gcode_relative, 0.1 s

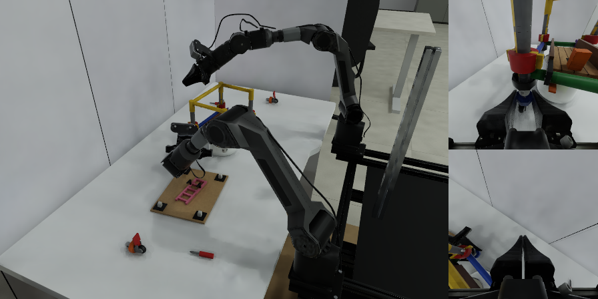R 523 -95 211, 73 32 -61, 53 -82 20, 0. L 441 20 45, 25 -91 -33, -97 -26 -1, 28. Camera -31 842 643, 34 -77 -55, -91 -41 0

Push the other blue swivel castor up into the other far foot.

T1 G91 G1 X-6.4 Y9.3 Z3.0 A0.7 B1.0 C1.5 S0.0
T2 G91 G1 X0.0 Y0.0 Z0.0 A0.0 B0.0 C0.0 S17.0
